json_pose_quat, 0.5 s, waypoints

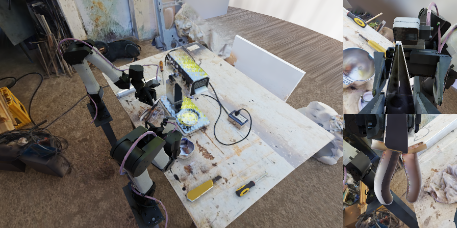R 192 -71 160, 4 100 -6, 80 -6 -60, 89. L 232 10 208, 4 -99 -10, -79 -9 60, 23. Camera -10 -547 841, 34 55 -76, 85 -53 0
{"right": {"position": [0.192, -0.071, 0.160], "rotation": [0.608, -0.657, -0.313, -0.317], "gripper": 0.089}, "left": {"position": [0.232, 0.010, 0.208], "rotation": [0.596, 0.670, -0.316, 0.309], "gripper": 0.023}}

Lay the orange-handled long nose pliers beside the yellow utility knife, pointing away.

{"right": {"position": [0.192, -0.067, 0.181], "rotation": [0.611, -0.619, -0.347, -0.351]}, "left": {"position": [0.231, 0.006, 0.242], "rotation": [0.610, 0.621, -0.350, 0.347], "gripper": 0.000}}
